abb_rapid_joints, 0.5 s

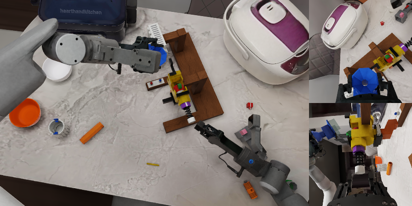R joints -11 62 -21 -112 135 31 18, 367 -89 184, 45 89 3, -2 4 -100, 33. L joints -115 52 102 -96 -52 17 -46, 499 78 353, 38 -68 -63, -86 -1 -51, 50. Camera 178 29 949, 30 5 -95, 16 -99 0
T_ROB_R: MoveAbsJ [-10.6,61.6,-21.0,-112.3,134.8,30.9,18.4], vmax, fine, tool0;
T_ROB_R: g_MoveTo 33.2;
T_ROB_L: MoveAbsJ [-114.8,51.8,101.8,-96.1,-52.3,16.8,-46.0], vmax, fine, tool0;
T_ROB_L: g_MoveTo 49.9;

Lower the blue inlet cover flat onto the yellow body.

T_ROB_R: g_MoveTo 34.6;
T_ROB_L: MoveAbsJ [-97.6,51.6,90.9,-110.6,-78.4,30.9,-8.9], vmax, fine, tool0;
T_ROB_L: g_MoveTo 9.4;
